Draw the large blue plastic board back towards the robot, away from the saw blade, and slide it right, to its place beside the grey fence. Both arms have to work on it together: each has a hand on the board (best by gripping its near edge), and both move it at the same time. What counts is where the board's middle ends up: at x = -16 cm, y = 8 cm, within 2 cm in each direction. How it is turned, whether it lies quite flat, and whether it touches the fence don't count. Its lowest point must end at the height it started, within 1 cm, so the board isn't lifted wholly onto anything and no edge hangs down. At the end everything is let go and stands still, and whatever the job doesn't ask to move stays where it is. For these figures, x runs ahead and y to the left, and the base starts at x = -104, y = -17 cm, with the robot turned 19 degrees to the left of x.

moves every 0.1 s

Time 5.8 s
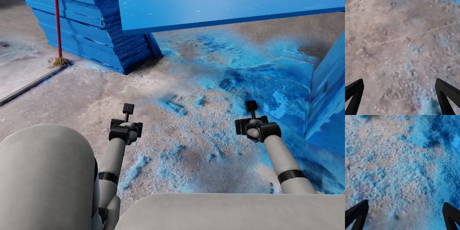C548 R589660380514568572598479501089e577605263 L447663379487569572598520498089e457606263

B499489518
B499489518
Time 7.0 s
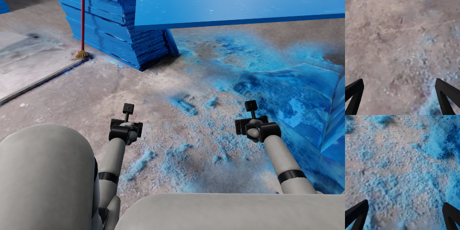C548 R589660380514568572598479501089e577605263 L447663379487569572598520498089e457606263

B499489519
B499489519
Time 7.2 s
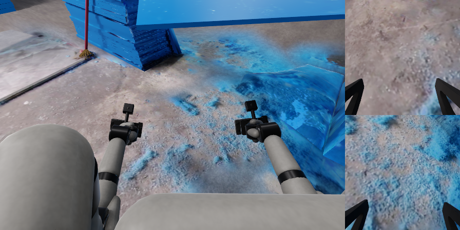C548 R589660380514568572598479501089e577605263 L447663379487569572598520498089e457606263

B498489519
B498489519
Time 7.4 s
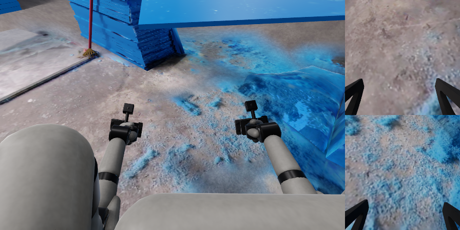C548 R589660380514568572598479501089e577605263 L447663379487569572598520498089e457606263

B498492513
B499495507
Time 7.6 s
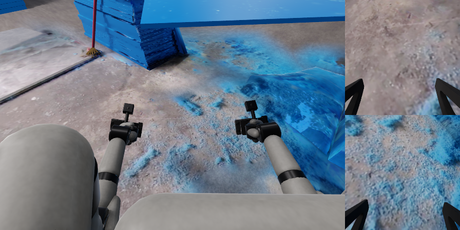C548 R589660380514568572598479501089e577605263 L447663379487569572598520498089e457606264

hold
hold
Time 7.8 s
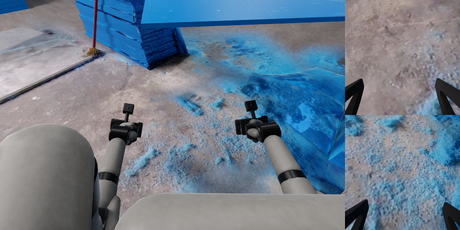C548 R589660380514568572598479501089e577605263 L447663379487569572598520498089e456606263

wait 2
R502498499503496493500 L502497498502503507500
R504496498506493487500 L505495497505506513500
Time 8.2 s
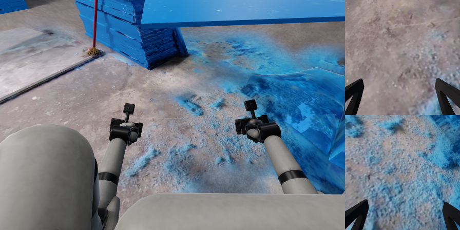C548 R589658380515564575596474503089e578605262 L447662379485566574596526496089e456606263

R508492493507491483495 L512490493507508516495
R512492487506492483495 L515488487506508516495
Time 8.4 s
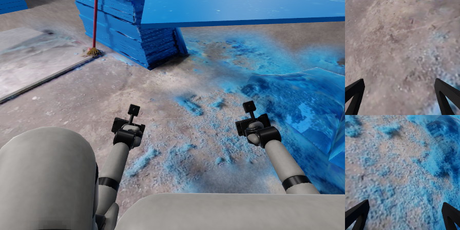C548 R591656379517559579593463508086e581605259 L449660377482561577593537493086e455607259

R517485485506492483494 L520483484506508517494e504508474
R518482484507491483500e517500472 L523479482506507517500e507509473
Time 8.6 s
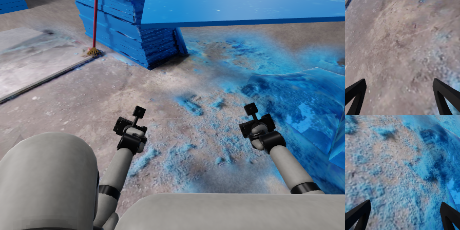C548 R594652376519552583587452511083e585604254 L452655375478554582586550490082e455608254

R521478482507491483495e518499469 L530479478506507515495
R521481478506491484500 L534477476505508515500
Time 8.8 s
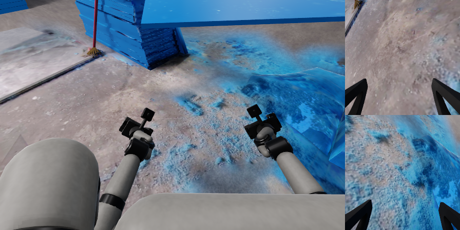C548 R597647373519546587580442513080e588604248 L460650370478548585580558488079e455609250

R524478477506491483495 L529474475505507517495e502503473
R525475477506491482500 L531471475506507517500e505504474
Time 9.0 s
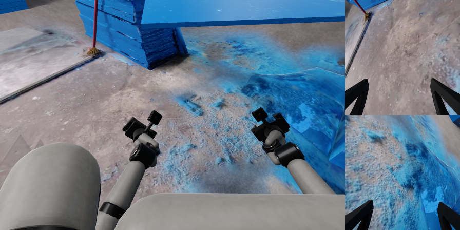C548 R602643369519540590572432515077e593602242 L465644366476540588571570487076e455610245

R525473477506491482495 L537473472505507514495
R525473476507491483500e516489468 L539472472506508515500
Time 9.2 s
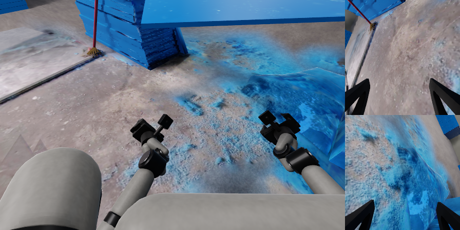C548 R607636365518532593562423515074e598599237 L474639360477535591563576486073e455610241

R524474476507491483495e512490469 L532470474506507517500
R521478475505491484500 L532470475506507516500e501499484
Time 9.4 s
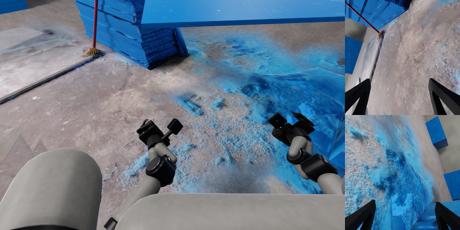C548 R613630360516525596552416514071e600597231 L481633355478528594552585487072e453609239

R518480477505491484500 L531470477506508516494e504500484
R519478479506491483500 L531474476505507515494
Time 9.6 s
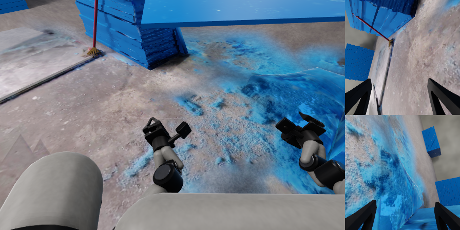C548 R617625356512519597541410513070e603594226 L487626350480521596541590489068e453608236

R516479482506491483494e503493482 L531476478505508515494
R515482482506491483494e499497484 L524477482506507516500
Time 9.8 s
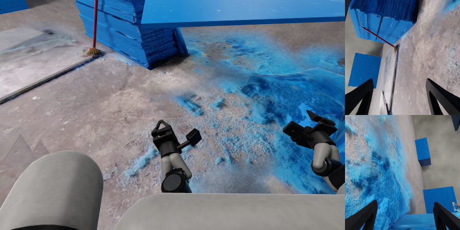C548 R619619353507513599528405510066e604592223 L493622345484516597531595490064e451607236

R514488484506492485494 L519477488507507516500e493496500
R513492486506492485500 L517482489507508516500e494496498
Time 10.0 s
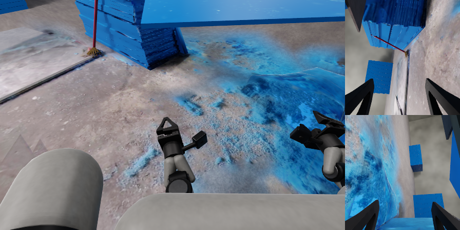C548 R622617350503508600517402507062e604591221 L496617343486508599519598495064e449606237

R507493491506491483495e498502501 L512492490505508516494
R506492495507491483500e495506505 L511498492504508516494
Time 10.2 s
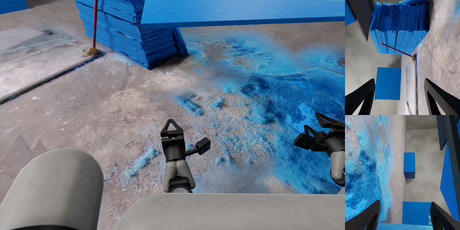C548 R623616347497505600504400505059e604591221 L499616341492504600508600497059e447605237

R504496498505496492500 L503497499504504510500
R502497501502499498500 L501497501502501503500
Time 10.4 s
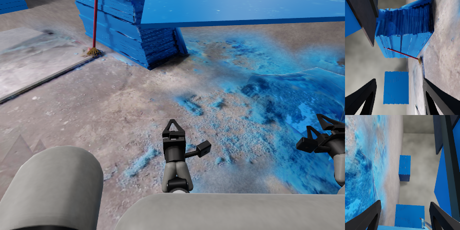C548 R624616347495503600500400503058e604592222 L500616341494501600503600499057e446604238

R499497501
hold
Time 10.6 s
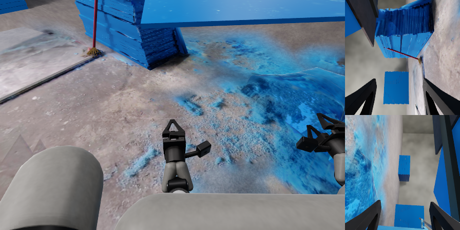C548 R624616347495502600500400502058e604592222 L500616341494501600502600499057e446604238

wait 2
R500492500e500493500 L500492500e499492501
R500485500e500486500 L500486499e499485500
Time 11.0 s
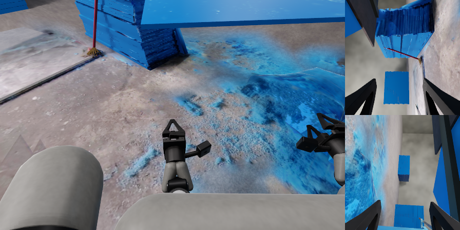C548 R624616347495502600500400502058e604592222 L500616341494501600502600499057e446604238

R500480500e500480500 L500479500e499480500
R500479500e500479500 L500478500e499478500
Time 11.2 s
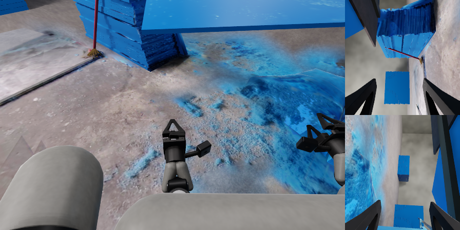C548 R624616347495502600500400502058e604592222 L500615341494501600502600500057e446604238

R500478500e500478500 L500478500e499478500
R500477500e500478500 L500478500e499478500
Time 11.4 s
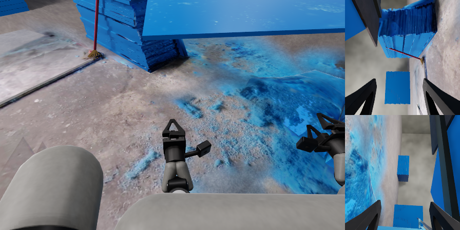C548 R624616347495502600500400502058e604592222 L500615341494500600502600500057e446604238

R500478500e500478500 L500478499e499477499
R500478500e500478500 L500478499e499477499
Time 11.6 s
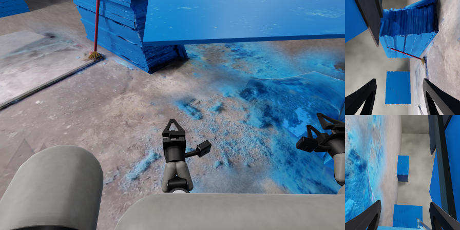C548 R624616347495502600500400502058e604592222 L500615341494500600502600500057e446604238

R500478500e500478500 L500478500e499478499
R501478500e500478500 L500478500e499478499
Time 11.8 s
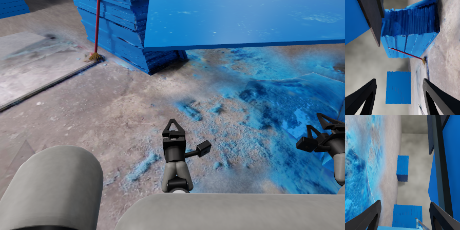C548 R624616347495502600500400502058e604592222 L500615341494500600502600500057e446604238

R501478500e500478500 L500479500e499478499
R500478500e500478500 L500478499e499478499
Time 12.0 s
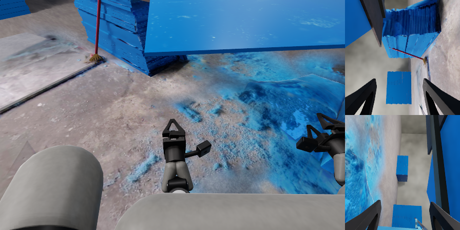C548 R624616347495502600500400502058e604592222 L500615341494500600502600500057e446604238

R500478500e500478500 L500478500e499478499
R500478500e500478500 L500478500e499478499
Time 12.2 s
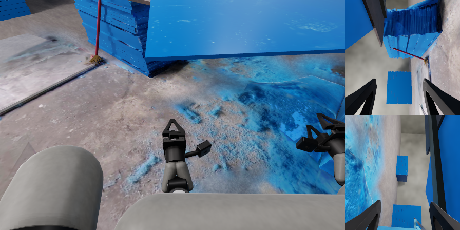C548 R624616347495502600500400502058e604592222 L500615341494500600502600500057e446604238

R500478500e500478500 L500478500e499477499
R500478500e500478500 L500478499e499477499
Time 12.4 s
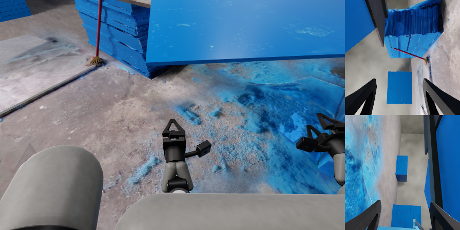C548 R624616347495502600500400502058e604592222 L500615341494500600502600500057e446604238

R501478500e500478500 L500478500e499478499
R501478500e500478500 L500478500e499478499
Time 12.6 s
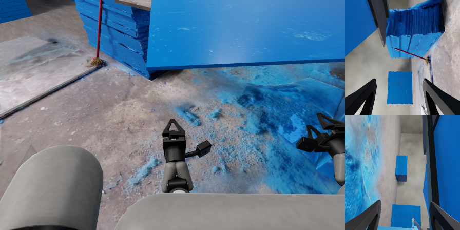C548 R624616347495502600500400502058e604592222 L500615341494500600502600500057e446604238

R500478500e500478500 L500478500e499478499
R500477501e500478500 L500478500e499478499
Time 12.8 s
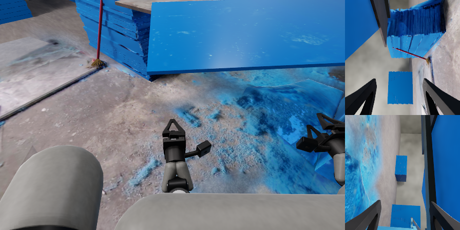C548 R624616347495502600500400502058e603592222 L500615341494500600502600500057e446604238

R500478500e500478500 L500478500e499478499
R500478500e500478500 L500478500e499478499
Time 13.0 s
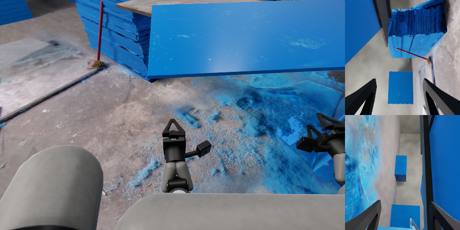C548 R624616347495502600500400502058e603592222 L500615341494500600502600500057e446604238

R500478500e500478500 L500478500e499477499
R501478500e500478500 L500479499e499477499
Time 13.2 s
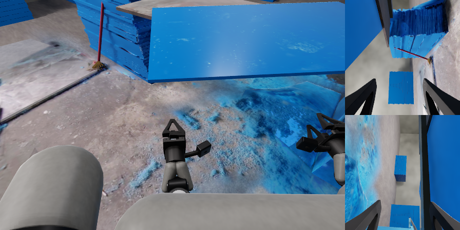C548 R624616347495502600500400502058e603592222 L500615341494500600502600500057e446604238

R501478500e500478500 L500478500e499478499
R500478500e500478500 L500479500e499478499
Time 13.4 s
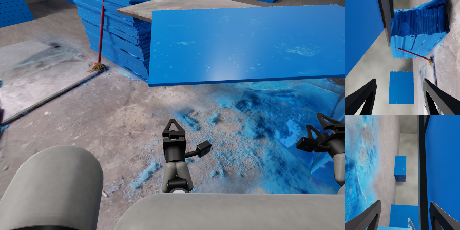C548 R624616347494502600500400502058e603592222 L500615341494500600502600500057e446604238

R500478500e500478500 L500479499e499478499
R501478500e500478500 L500478500e499478499
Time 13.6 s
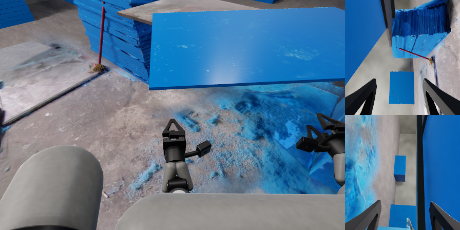C548 R624616347494502600500400502058e603592222 L500615341494500600502600500057e446604238

R501478500e500478500 L500479500e499478500
R501478500e500478500 L500479500e499478499
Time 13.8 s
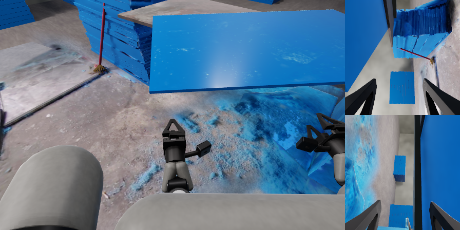C548 R624616347494502600500400502058e603592222 L500615341494500600502600500057e446604238

R501478500e500478500 L500478500e499477499
R501478500e500478500 L500478500e499477499
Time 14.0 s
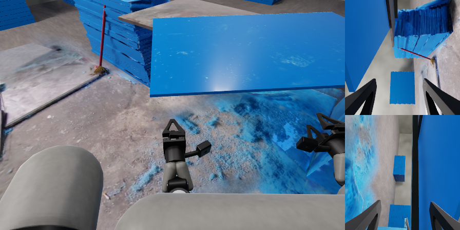C548 R624616347494502600500400502058e603592222 L500615341494500600502600500057e446604238

R500477501e500478500 L500478500e499478499
R500478501e500478500 L500478500e499478499
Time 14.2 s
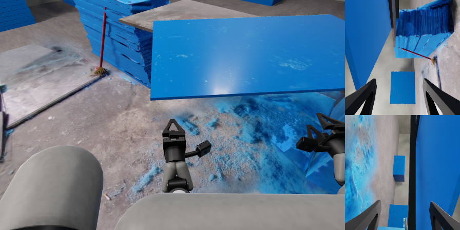C548 R624616347494502600500400502058e603592222 L500615341494500600502600500057e446604238

R500478500e500478500 L500478500e499478499
R500478500e500478500 L500478500e499478499
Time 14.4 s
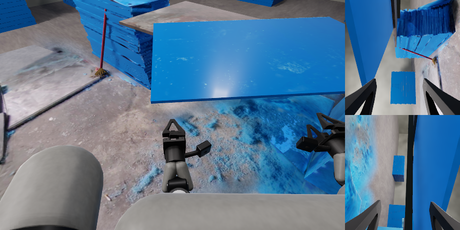C548 R624616347494502600500400502058e603592222 L500615341494500600502600500057e446604238

R500478500e500478500 L500478500e499478499
R501479500e500478500 L500478500e499478499
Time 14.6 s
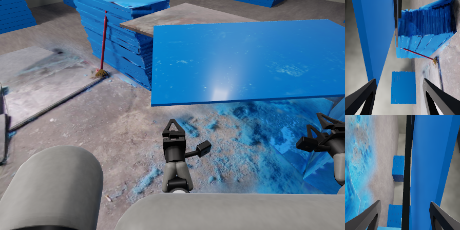C548 R624616347494502600500400502058e603592222 L500615341494500600502600500057e446604238

R501479500e500478500 L500478500e499477499
R501479500e500478500 L500478500e499477500
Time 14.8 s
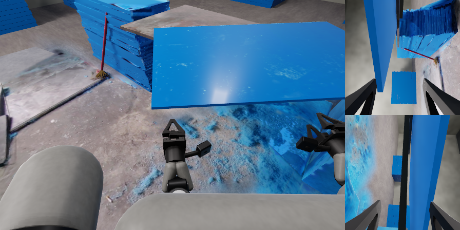C548 R624616347494502600500400502058e603592222 L500615341494500600502600500057e446604238

R500478500e500478500 L500478500e499477499
R500477500e500478500 L500478500e499478499
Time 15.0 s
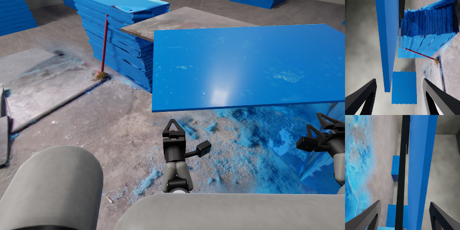C548 R624616347494502600500400502058e603592222 L500615341494500600502600500057e446604238

R500477500e500478500 L500478500e499478499
R501480500e500478500 L500479500e499478499
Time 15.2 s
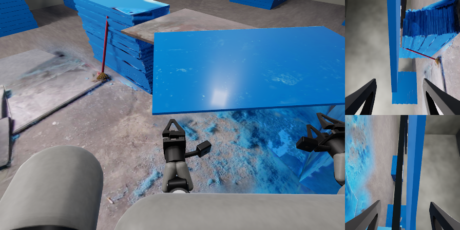C548 R624616347494502600500400502058e603592222 L500615341494500600502600500057e446604238

R501486500e500485500 L500485500e499485500
R500492500e500492500 L500492500e499492499
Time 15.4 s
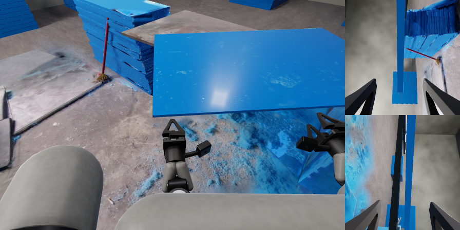C548 R624615347494502600500400502058e603592222 L500615341494500600502600500057e446604238

R500498500e500497500 L500497500e499497499
Re500499500 Le499499499
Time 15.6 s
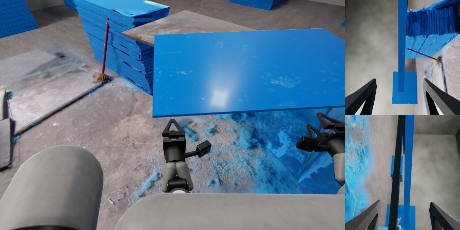C548 R624615347494502600500400502058e604592222 L500615341494500600502600500057e446604238

Re500499500 Le499499499
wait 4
R499498515 L499499514
R498497530 L498499529500500501500
